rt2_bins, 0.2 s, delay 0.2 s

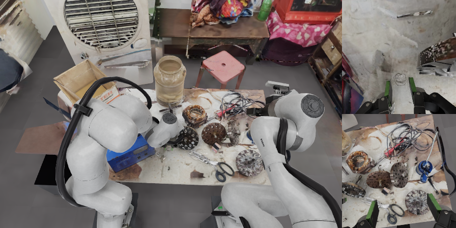R 349 -361 412, 50 1 -87, -3 -100 -3, 88. L 340 40 25, 1 0 -100, 0 -100 0, 35. Camera -173 37 1170, 55 0 -83, 3 -100 2

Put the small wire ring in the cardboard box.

0 128 128 128 128 128 128 0 128 128 124 128 128 128 151
